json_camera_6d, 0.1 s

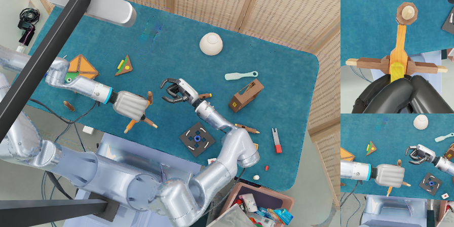R -30 -79 1033, -88 2 -47, -19 -93 31, 32, tips -22 89 119, -41 115 146, -39 76 93, -50 75 74, -64 75 60. L -123 -7 1011, 0 29 96, 88 46 -14, 15, tips 9 97 115, 33 107 146, 30 72 85, 43 79 70, 57 75 56. Camera 1224, 0 -30 -95
{"right": {"position": [-0.030, -0.079, 1.033], "rotation": [0.427, -0.365, -0.827, -0.189, -0.931, 0.313], "gripper": 0.032, "thumb": [-0.022, 0.089, 0.119], "index": [-0.041, 0.115, 0.146], "middle": [-0.039, 0.076, 0.093], "ring": [-0.050, 0.075, 0.074], "little": [-0.064, 0.075, 0.060]}, "left": {"position": [-0.123, -0.007, 1.011], "rotation": [0.481, -0.838, 0.256, 0.876, 0.461, -0.139], "gripper": 0.015, "thumb": [0.009, 0.097, 0.115], "index": [0.033, 0.107, 0.146], "middle": [0.030, 0.072, 0.085], "ring": [0.043, 0.079, 0.070], "little": [0.057, 0.075, 0.056]}}

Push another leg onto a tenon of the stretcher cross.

{"right": {"position": [-0.006, -0.083, 1.045], "rotation": [0.290, -0.363, -0.885, -0.193, -0.928, 0.317], "gripper": 0.038, "thumb": [-0.021, 0.090, 0.118], "index": [-0.041, 0.114, 0.146], "middle": [-0.039, 0.076, 0.093], "ring": [-0.050, 0.075, 0.074], "little": [-0.064, 0.075, 0.060]}, "left": {"position": [-0.123, -0.007, 1.011], "rotation": [0.481, -0.838, 0.257, 0.877, 0.461, -0.139], "gripper": 0.000, "thumb": [0.009, 0.096, 0.116], "index": [0.033, 0.107, 0.146], "middle": [0.030, 0.072, 0.085], "ring": [0.043, 0.079, 0.070], "little": [0.057, 0.075, 0.056]}}
